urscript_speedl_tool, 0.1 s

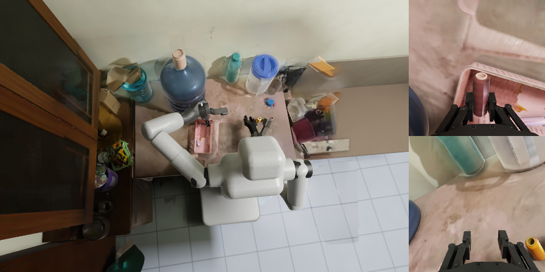R 292 1313 523, -20 31 93, 87 49 3, 35. L 29 1324 494, 13 99 9, 23 5 -97, 17. Camera 1419, 0 96 29, 100 0 0

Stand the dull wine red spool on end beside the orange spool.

speedl(in_tool([-0.018, -0.057, 0.000, 0.37, -0.03, 0.52]), a=5) # right
rq_move(131) # right
speedl(in_tool([0.045, -0.013, 0.007, 0.10, 0.18, 0.12]), a=5) # left
rq_move(240) # left
